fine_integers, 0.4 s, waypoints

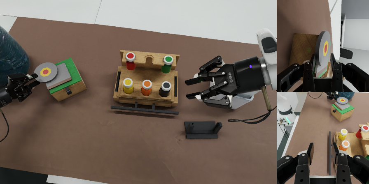R 407 -95 350, -7 79 -61, 100 8 -1, 39. L 487 490 119, 80 -49 -35, 31 -17 94, 38. Camera 181 24 777, 42 4 -91, 13 -99 1
40733,-9474,34960,-15953,-17261,-7794,3913,48688,48982,11871,17298,9873,6639,3836

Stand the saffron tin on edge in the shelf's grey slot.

40736,-9470,34964,-15943,-17257,-7791,4015,50364,49003,10343,17610,9819,6661,3799
